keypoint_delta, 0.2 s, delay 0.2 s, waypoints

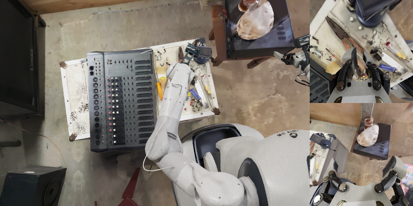R 564 1038 372, -27 57 78, 94 -2 34, 126. L 159 1228 327, 23 91 35, 85 -1 -53, 15. Camera 1275, 0 99 13, 100 0 0

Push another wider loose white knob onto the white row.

L501503507495500502503500497
